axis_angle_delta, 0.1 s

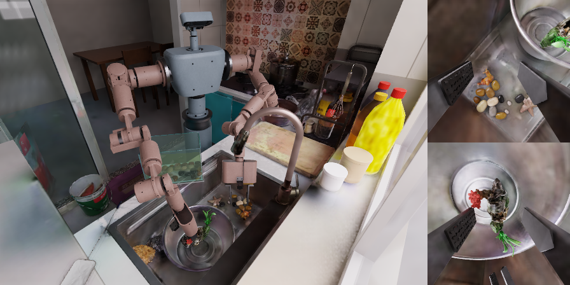R 583 -303 -85, -9 19 -98, -99 -9 8, 70. L 565 -53 -66, 41 -21 -89, -50 -87 -3, 67. Camera 1101 -463 706, -73 38 -56, 46 89 0

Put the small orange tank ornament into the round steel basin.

right position: -0.3 0.2 -0.3; rotation: -0.15 0.99 0.02 0.2; gripper: 7.0
left position: 0.5 2.9 -4.8; rotation: 0.90 -0.16 0.41 6.3; gripper: 6.6
